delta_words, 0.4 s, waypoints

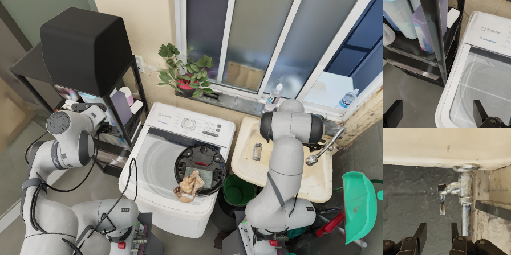R 768 1131 602, 97 17 -15, 15 3 99, 34. L -387 844 516, -1 88 47, 100 1 2, 88. Camera 1438, 0 85 53, 100 -1 0

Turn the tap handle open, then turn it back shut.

R right 1 up 1 away 1 tipright 1 close 1 L open 1
